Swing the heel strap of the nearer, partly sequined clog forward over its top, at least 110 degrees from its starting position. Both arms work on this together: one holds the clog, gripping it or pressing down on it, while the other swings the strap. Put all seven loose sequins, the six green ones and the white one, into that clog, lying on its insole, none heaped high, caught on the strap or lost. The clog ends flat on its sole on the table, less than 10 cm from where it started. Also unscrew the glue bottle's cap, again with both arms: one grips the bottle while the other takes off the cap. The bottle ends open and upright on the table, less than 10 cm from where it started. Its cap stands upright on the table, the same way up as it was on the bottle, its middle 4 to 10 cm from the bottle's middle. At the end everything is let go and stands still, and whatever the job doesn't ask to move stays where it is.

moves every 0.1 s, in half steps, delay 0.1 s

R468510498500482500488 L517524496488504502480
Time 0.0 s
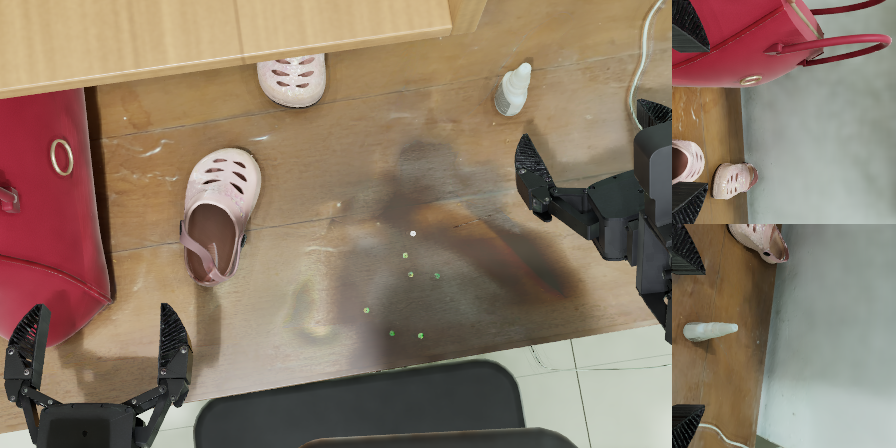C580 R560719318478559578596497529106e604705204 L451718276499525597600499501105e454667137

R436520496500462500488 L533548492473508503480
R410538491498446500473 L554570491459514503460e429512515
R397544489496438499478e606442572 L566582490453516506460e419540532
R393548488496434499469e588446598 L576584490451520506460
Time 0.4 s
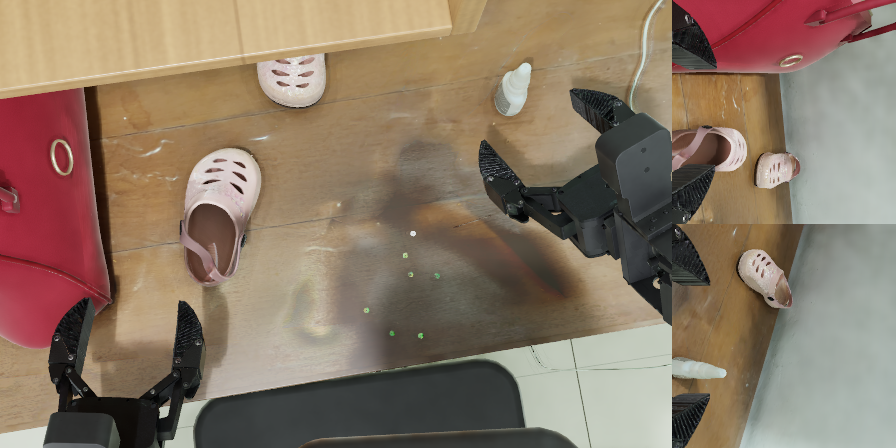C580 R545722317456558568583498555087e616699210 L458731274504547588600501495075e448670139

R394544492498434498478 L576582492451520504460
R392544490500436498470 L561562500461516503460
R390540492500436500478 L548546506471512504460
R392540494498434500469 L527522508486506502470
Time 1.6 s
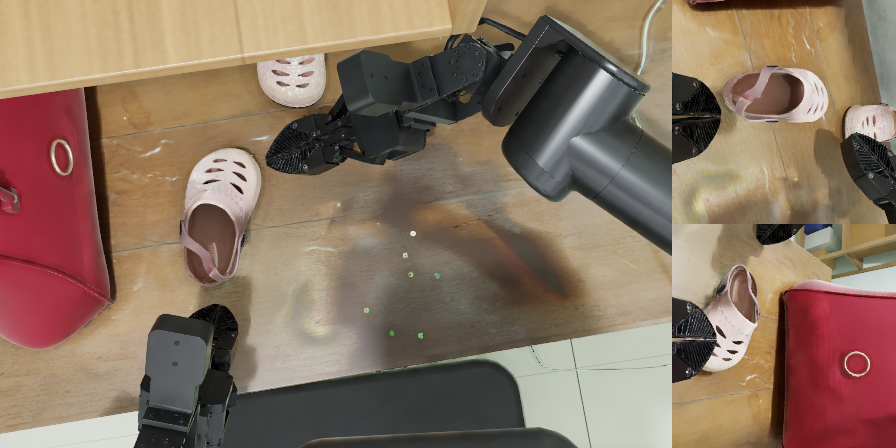C580 R487742311420557481477500597000e601695266 L473749271512576563598500481000e442693157

hold
hold
hold
hold
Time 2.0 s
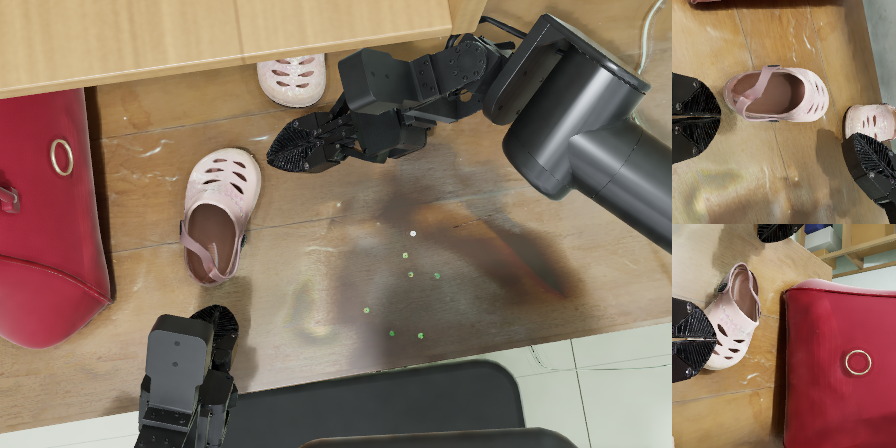C580 R488743311420557481477500597000e601695266 L473749271512576563598500481000e442693157

R476504499500498500500 L495514505500498500500
R450508498 L491528511500494500500
R432514493500496500500 L494540513
R432522493500496500500 L502546514
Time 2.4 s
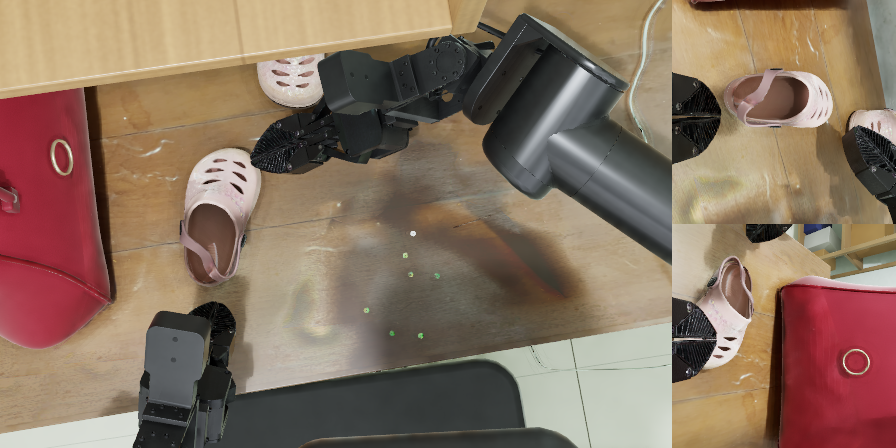C580 R482744311420557480476500597000e597696267 L472753273510576564599501484000e442694157

R453526492 L504538517
R473526490 L506528517
R489528491 L505512521
R492530487 L507506521
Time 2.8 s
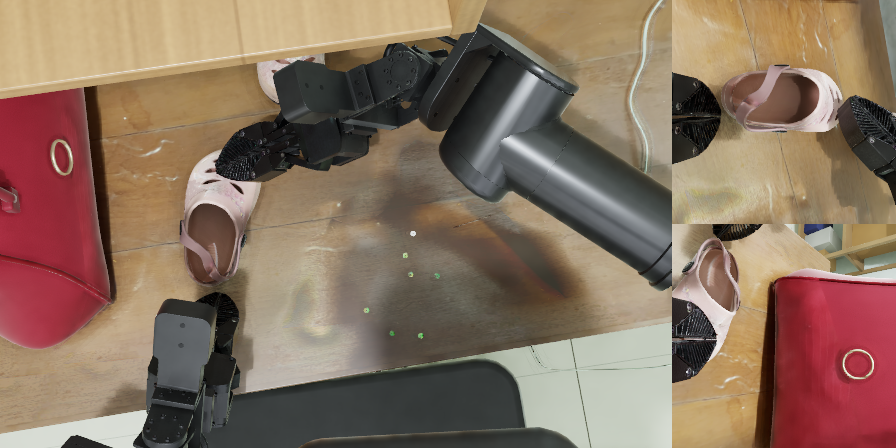C580 R473748310421557479475500597000e589698269 L472760276510577564599501484000e442696160

R495520491 L506500517e493514521
R499512496 L504498513e490510517
R503512494 L499492510
R503510494 L499486508
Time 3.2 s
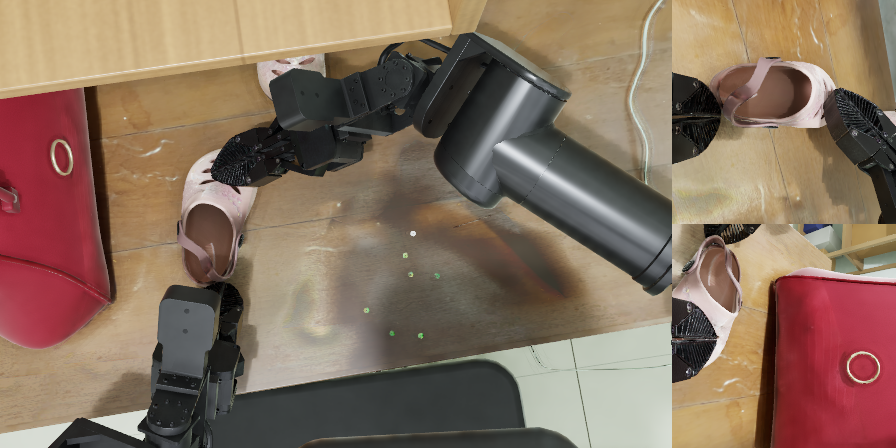C580 R472750309420556479475500597000e588698268 L473760279510577563599500484000e442699164

R503510494 L499480508
R503510494 L499476510
R503508494 L496474514
R503508494 L498474516
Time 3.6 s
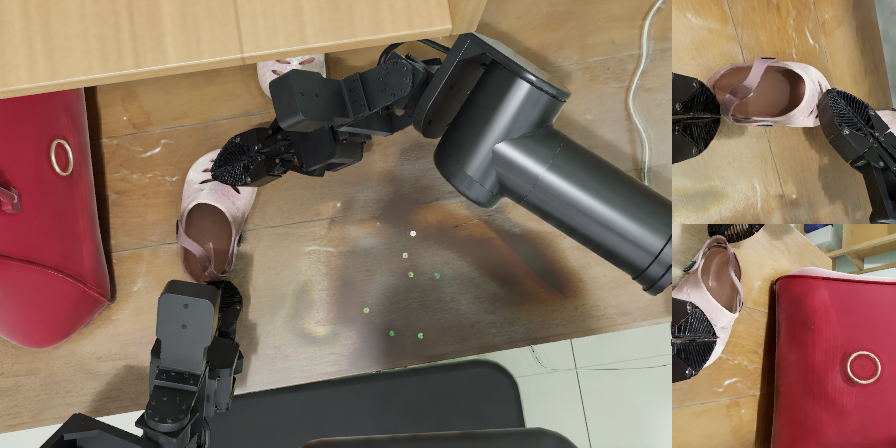C580 R472750309420557479475499597000e588699268 L473757279510577563599500484000e442700165

R502508496 L500476516
R502508496 L502476518e497514524
R502508496 L503476523e494516528
R502508496 L501478522
